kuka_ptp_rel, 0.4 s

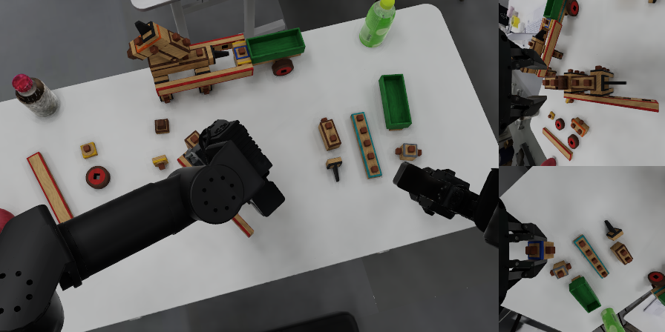R joints -22 -76 55 -119 -43 50 -6, 383 -367 74, 46 0 -89, 70 -62 36, 31. L joints -84 22 -106 -92 -33 19 -79, 535 59 203, 43 24 -87, -49 87 0, 49. Camera 239 46 1045, 27 -7 -96, -25 -97 0

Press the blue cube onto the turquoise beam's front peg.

R: PTP_REL {A1 -15.97, A2 9.56, A3 11.45, A4 2.21, A5 20.00, A6 15.42, A7 24.86}
R: GRIP(0.0)
L: GRIP(49.5)
